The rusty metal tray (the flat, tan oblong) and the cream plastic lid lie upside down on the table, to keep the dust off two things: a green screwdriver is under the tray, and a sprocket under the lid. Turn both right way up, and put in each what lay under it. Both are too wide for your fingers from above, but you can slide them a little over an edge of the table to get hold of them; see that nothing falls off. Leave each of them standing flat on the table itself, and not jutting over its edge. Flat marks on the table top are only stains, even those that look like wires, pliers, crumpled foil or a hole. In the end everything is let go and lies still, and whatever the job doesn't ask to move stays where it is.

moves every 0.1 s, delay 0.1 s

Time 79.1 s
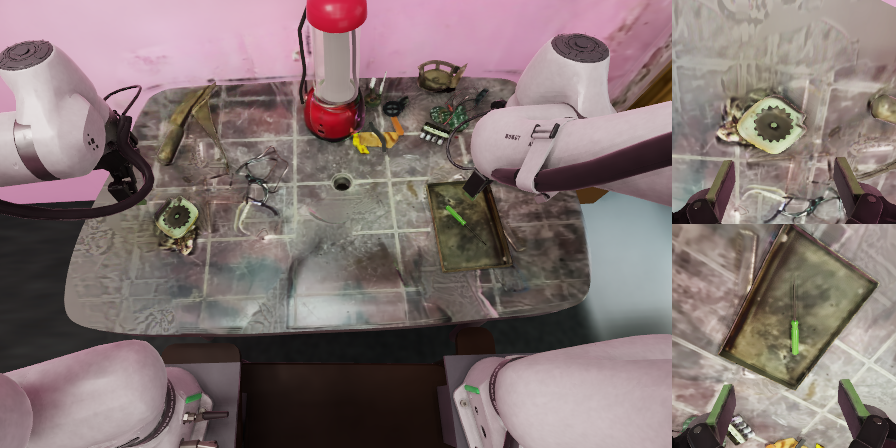C566 R577678351500600500421500439091e583547253 L399679355498600502483498599087e417547257

L503495490498501497500
L502494491
L502495494
L502496496
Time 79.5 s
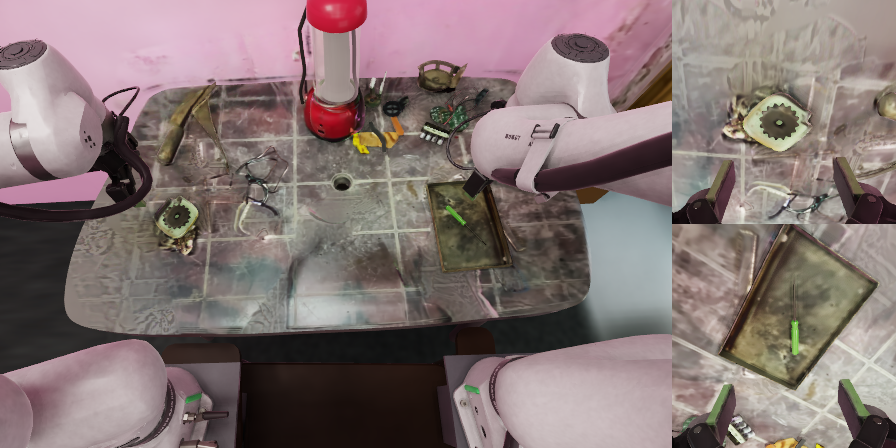C566 R577678351500600500421500439091e583547253 L400679353500600500484500599087e417547256

L502498497
L501501498
L501502499
L501502500
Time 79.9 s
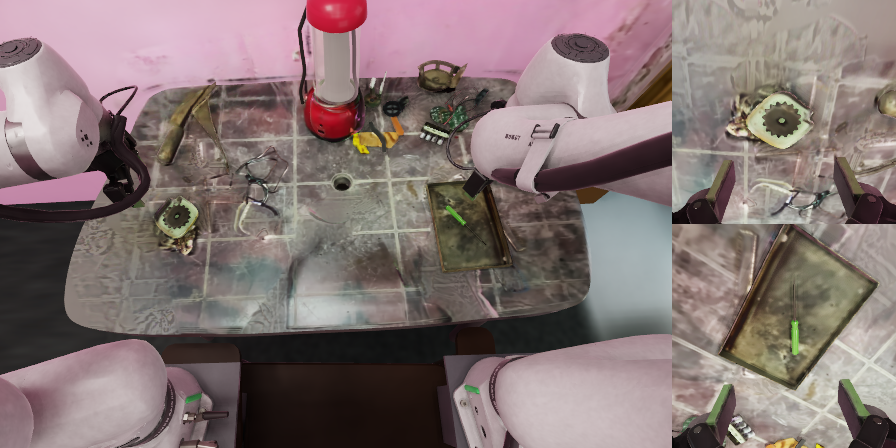C566 R577678351500600500421500439091e583547253 L400678352501600500484500599087e418547254

hold
hold
hold
hold
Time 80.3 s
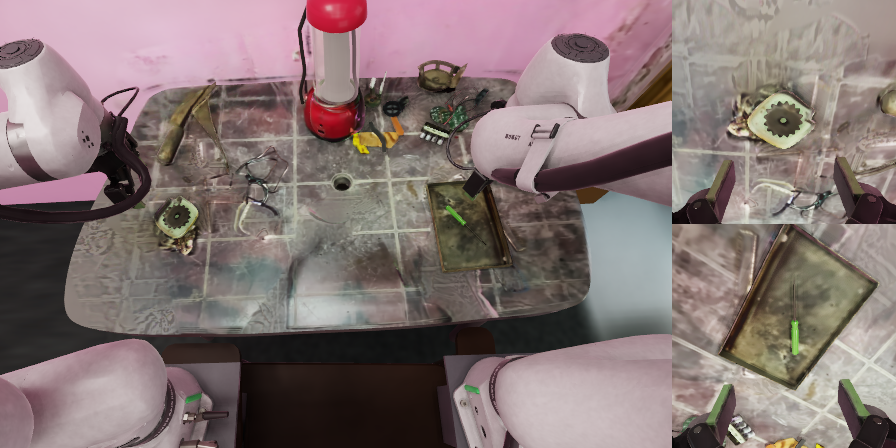C566 R577678351500600500421500439091e583547253 L400678352501600500484500599087e418547254

hold
hold
hold
hold
